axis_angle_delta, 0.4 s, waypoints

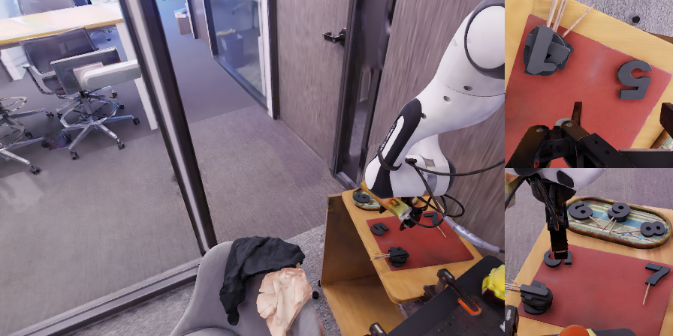R 437 -169 77, 2 -2 -100, 100 -1 2, 77. Camera 64 439 839, 71 -31 -64, -47 -88 -10

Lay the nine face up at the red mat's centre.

position: 10.6 -9.1 -1.5; rotation: 0.02 0.04 1.00 42.9; gripper: 7.6
